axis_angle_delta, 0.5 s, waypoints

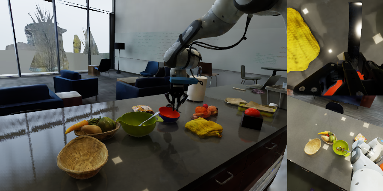R 561 -94 126, -15 11 -98, 57 82 0, 18. Camera -24 608 446, 75 -60 -27, -61 -79 5

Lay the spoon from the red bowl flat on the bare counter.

position: -10.3 5.7 3.5; rotation: -0.11 -0.28 0.95 21.2; gripper: 0.0
